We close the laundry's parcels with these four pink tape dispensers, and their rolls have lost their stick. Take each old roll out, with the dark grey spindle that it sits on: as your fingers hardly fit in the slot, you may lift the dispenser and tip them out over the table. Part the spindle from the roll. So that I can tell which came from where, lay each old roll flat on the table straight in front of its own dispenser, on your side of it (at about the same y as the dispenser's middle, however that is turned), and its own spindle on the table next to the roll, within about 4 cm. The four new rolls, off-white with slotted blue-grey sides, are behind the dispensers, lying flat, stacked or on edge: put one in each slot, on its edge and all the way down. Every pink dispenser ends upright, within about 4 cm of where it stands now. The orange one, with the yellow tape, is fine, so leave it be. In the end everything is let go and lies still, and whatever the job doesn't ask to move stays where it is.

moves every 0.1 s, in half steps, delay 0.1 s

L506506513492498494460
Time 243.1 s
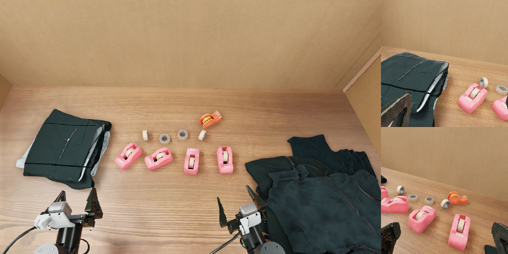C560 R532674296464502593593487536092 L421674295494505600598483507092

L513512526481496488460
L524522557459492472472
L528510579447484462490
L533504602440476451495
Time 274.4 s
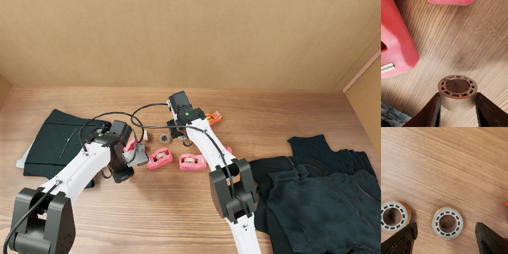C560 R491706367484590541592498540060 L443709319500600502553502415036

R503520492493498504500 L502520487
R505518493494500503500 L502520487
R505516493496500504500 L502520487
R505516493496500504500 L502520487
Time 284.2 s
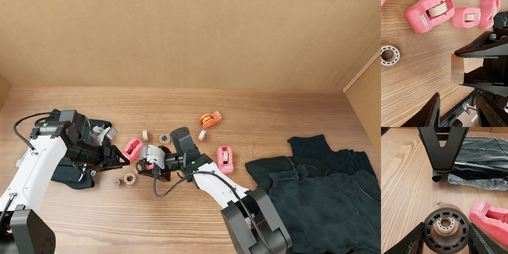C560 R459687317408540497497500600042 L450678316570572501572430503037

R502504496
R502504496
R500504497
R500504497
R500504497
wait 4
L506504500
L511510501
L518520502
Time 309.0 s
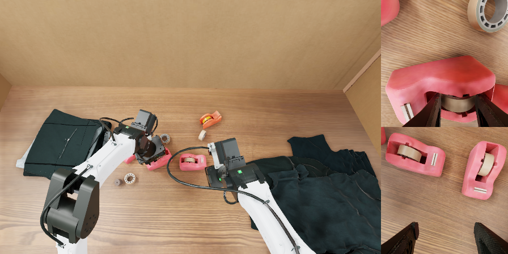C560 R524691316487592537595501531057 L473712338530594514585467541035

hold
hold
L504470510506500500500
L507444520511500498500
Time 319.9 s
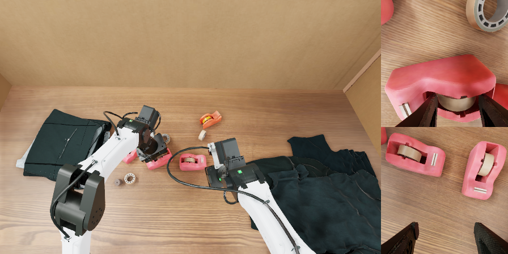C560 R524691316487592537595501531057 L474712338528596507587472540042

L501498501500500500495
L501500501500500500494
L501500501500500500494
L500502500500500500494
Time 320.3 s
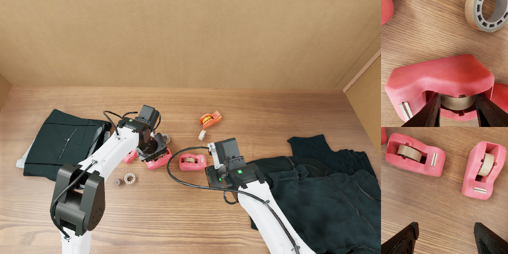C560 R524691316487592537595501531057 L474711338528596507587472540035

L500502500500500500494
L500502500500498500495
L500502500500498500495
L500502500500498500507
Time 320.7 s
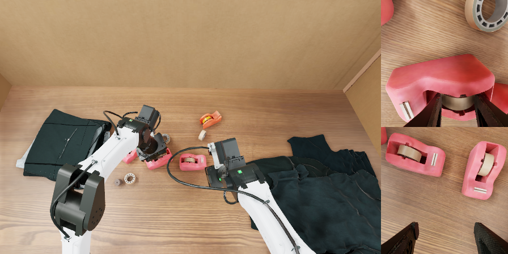C560 R524691316487592537595501531057 L474711338528596507587472540034

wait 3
L500488500501500499500
L500474500504500499500
L499456499509500498500
L499436499510500496500
L500416497514500495500
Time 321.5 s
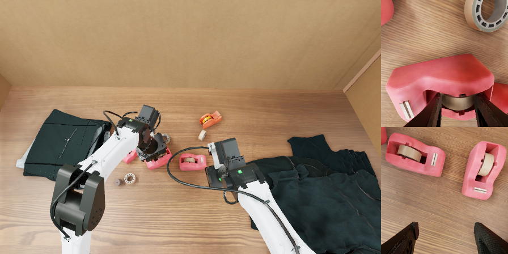C560 R524691316487592537595501531057 L474710338528596508587471540034

L500406497517500495500
L499412493519512497500
L497422481517524501500
L495448461515560511500
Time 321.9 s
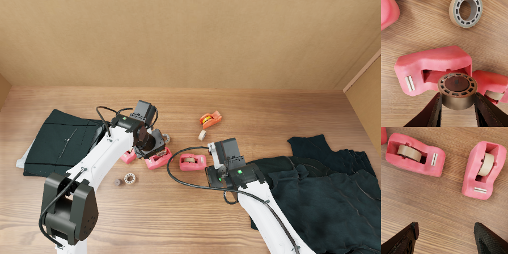C560 R524691316487592537595501531057 L473699337530595512588468535034

L494468446516590521500
L497482433518622529500
L497488428521642532500
L494488425521650532500
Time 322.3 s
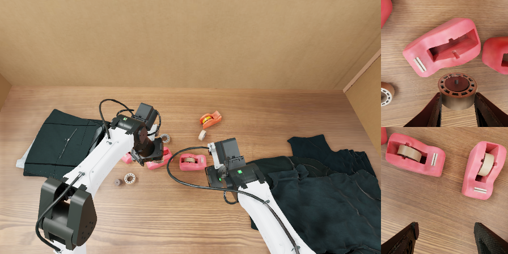C560 R524691316487592537595501531057 L473699326521598500597479488034

L487490420519652534500
L483504427515634532500
L481514437513616529500
L481528458507578520500
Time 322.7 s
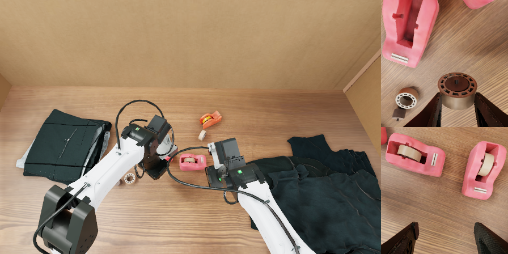C560 R524691316487592537595501531057 L472700314505600497569495428034

L484538479506548513500
L488542492505526506500
L492544491503514503500
L495538488500510503500
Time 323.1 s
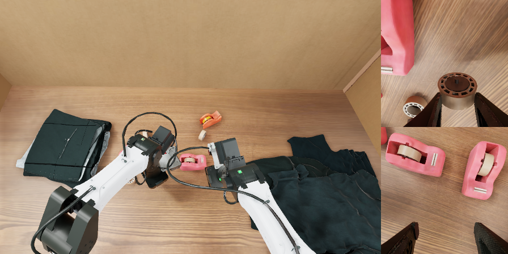C560 R524691316487592537595501531057 L471707313500600500555500416034

L494530487497506503500
L495522488497506503500
L496518487497504503500
L496516487497504503500
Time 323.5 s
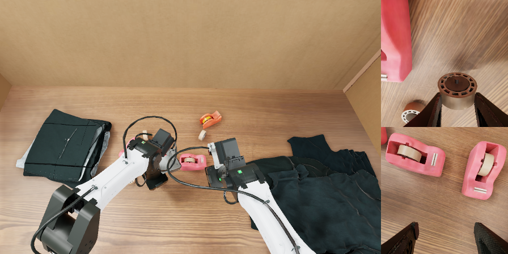C560 R524691316487592537595501531057 L470709313501600501554501416034

L496514487497504503500
L496514487497504503500
L496512487497504503500
L496512487497504503500
L498512489
L498512489
L498512489
L498512489
L498512489497504503500
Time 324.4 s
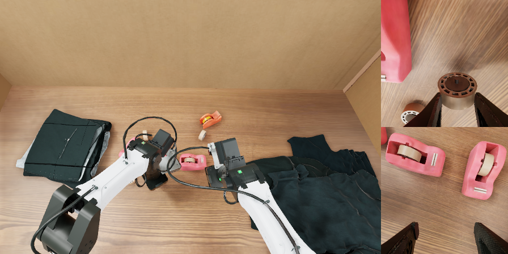C560 R524691316487592537595501531057 L470710313500600501554501416034

L496510490
L497506494
L499504496
L499504496
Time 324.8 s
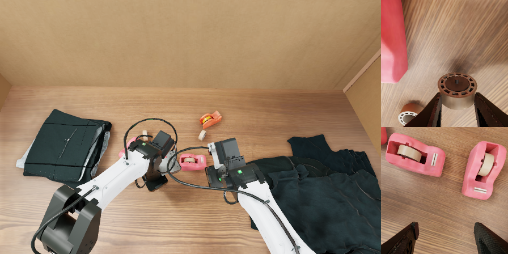C560 R524691316487592537595501531057 L470711312499600500553500415034

L499504496
L499504496
L499504496
L499504496
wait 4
L500500500505500493500
L499500499508500488500
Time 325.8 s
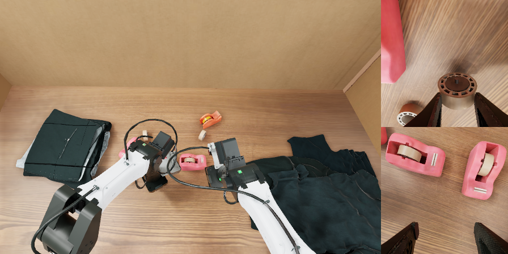C560 R524691316487592537595501531057 L470712312500600501552501415034

L496494496513500475500
L496486496519500464500
L495486494521500457500
L495488491518500454500
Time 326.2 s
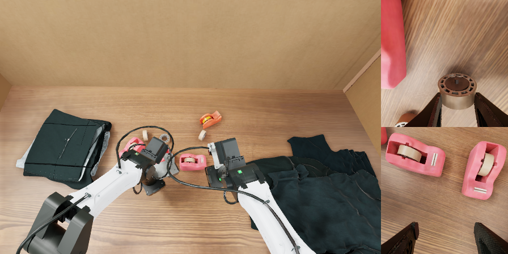C560 R524691316487592537595501531057 L470713312514598513552504415034

L496488490518500454500
L498490489518502454500
L499490487515502457500
L499490487514504458500
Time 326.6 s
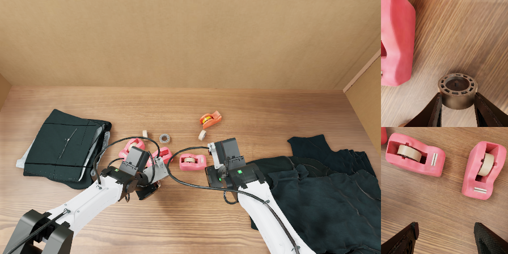C560 R524691316487592537595501531057 L469713312534590527553505415034

L505492490512504462500
L509494492510504464500
L512496492510504464500
L510496493512502462500
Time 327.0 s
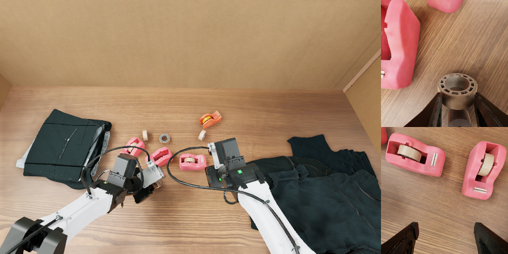C560 R524691316487592537595501531057 L470714313550579535553504415034

L509496492507502466500
L508496490503502470500
L506496495500500479500
L503498495495500486500
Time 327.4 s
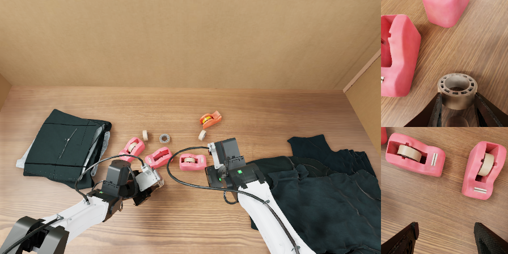C560 R524691316487592537595501531057 L471714312560569541552505415034

L500498494492498491500
L499498499493498493500
L499498499493498493500
L499496499495498491500
L499496499493498493500
L497498500493498493500
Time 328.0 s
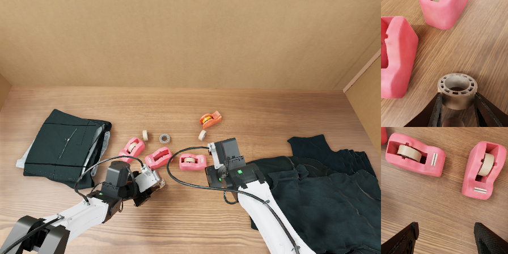C560 R524691316487592537595501531057 L471714312561569540552503415034

L499496501495498494500
L499496501495498494500
L499496501495498494500
L499496501495498494500
L499496501495498494500
L499496501496498493500
L500496503
hold
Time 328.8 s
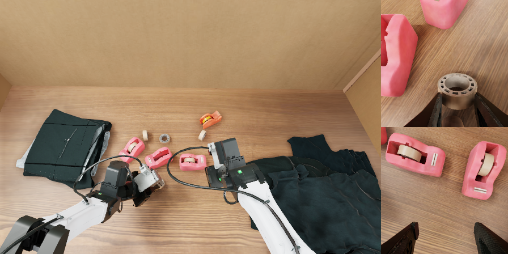C560 R524691316487592537595501531057 L471714311562568539553500415034

hold
L500498503
L498498504
L500498503
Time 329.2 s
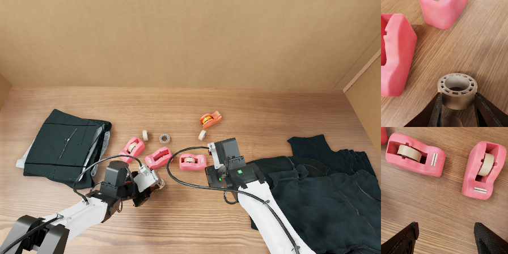C560 R524691316487592537595501531057 L471714311563568538553499415034

L500498503
L500498503
hold
hold
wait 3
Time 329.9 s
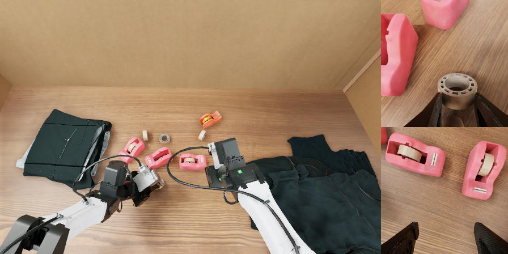C560 R524691316487592537595501531057 L471714312563567539553499415034

hold
L501500501501500501514
L501500501501500501512
L500500500500500500506
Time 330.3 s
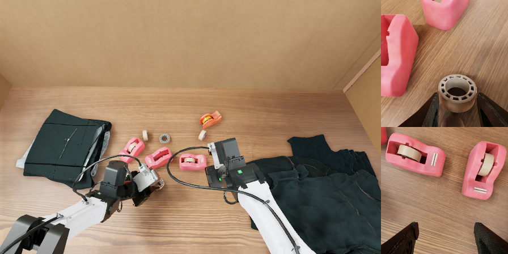C560 R524691316487592537595501531057 L471714312563567539553499415046

hold
hold
hold
L505470514506500500500
L508440527511500498500
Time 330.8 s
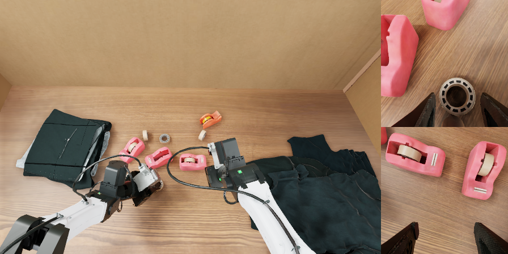C560 R524691316487592537595501531057 L471714312563567538553499415046

L508404530514500498500
L510370532519500497500
L502368538514490498482
L495382548507480499482
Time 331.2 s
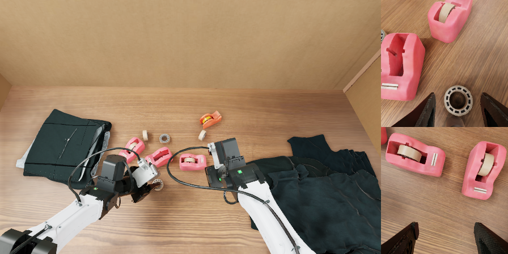C560 R524691316487592537595501531057 L471699315563567540554500416032

L476424584490448504492
L458454615478420509500
L444484639467398511500
L436510644458386516500
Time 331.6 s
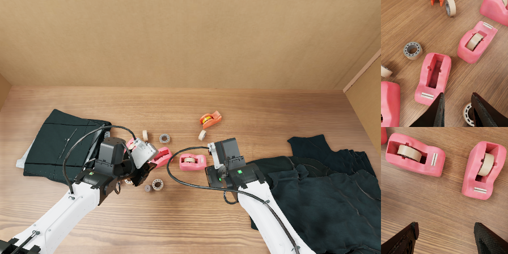C560 R524691316487592537595501531057 L468692329548573549575494435028

L430516649457380517500
L428508656462376521500
L437500642474388518500
L448496627485400519500
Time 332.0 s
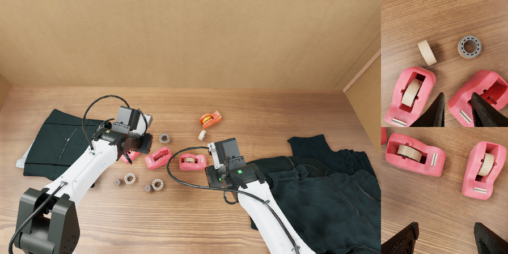C560 R524691316487592537595501531057 L459698352513590541599491488028

L467506580496430514500
L482516549504454510500
L492516515502474509500
L498510510504486507500
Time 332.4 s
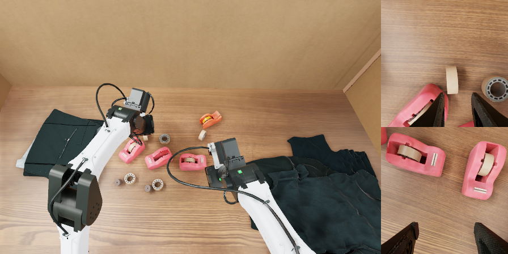C560 R524691316487592537595501531057 L456702361498593537599495516028

L500500508505492509500
L501496507505496509500
L501496504504496507500
L501496504504498507500
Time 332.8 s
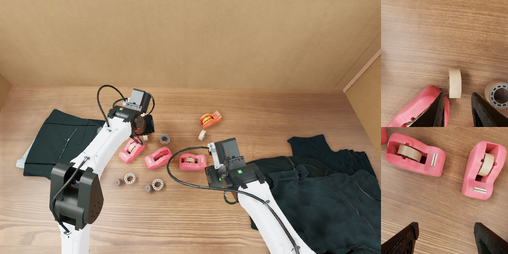C560 R524691316487592537595501531057 L455702362497592538598495519028

L503496503504498507500
L503498503504500507500
L501498501502500509500
L501498501502500509500
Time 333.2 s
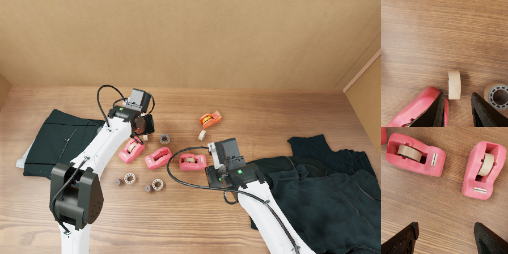C560 R524691316487592537595501531057 L456702362497592539598495520028

L501498499501500507500
L500498500501498507500
L506512497498500507500
L509526495495502507500
L510534493493502507500
L512538492493502507500
L512534492493502507500
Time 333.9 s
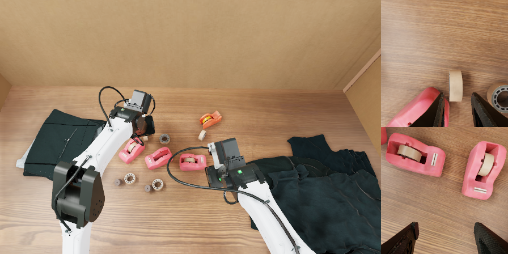C560 R524691316487592537595501531057 L455707362496593536598496520028

L510528493495504507500
L510524493495502507500
L510522493497502505500
L510522493497502505500
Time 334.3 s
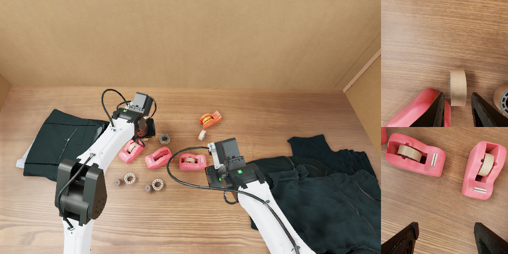C560 R524691316487592537595501531057 L455710361496594533598498520028

L504514496497502505500
L499510496497500505500
L495506497
L497502497
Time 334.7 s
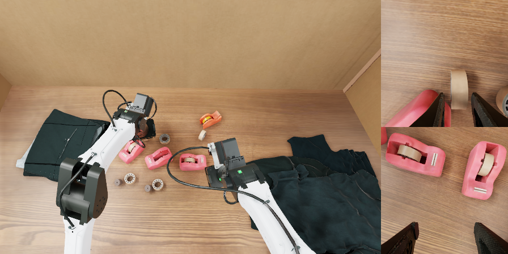C560 R524691316487592537595501531057 L455711361495594533598498520028

hold
L500502497
L500502497
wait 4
L500498503
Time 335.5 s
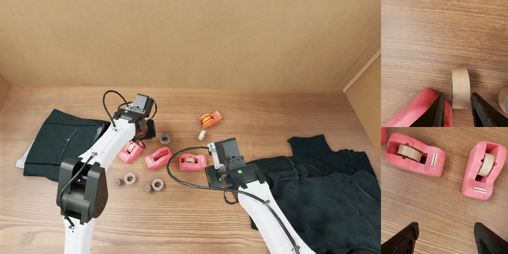C560 R524691316487592537595501531057 L455712360495595531598499520028

L498494504
L500494503
L503494503
L503496503
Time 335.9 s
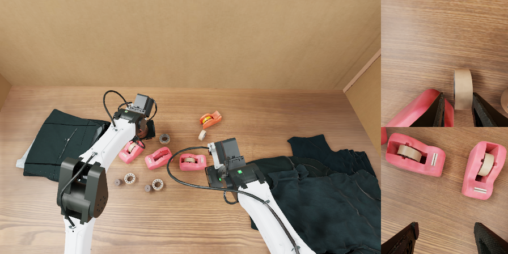C560 R524691316487592537595501531057 L455712361494595532598500520028

L503496503
L503496503
L503496503
L501496501
L501496501
L501496501
L501496501
L501496501
L501496501
L501496501
L501496501
L501496501
L501496501503500500481
L501496501503500500481
L503498500501500501491
L503498500503500500494
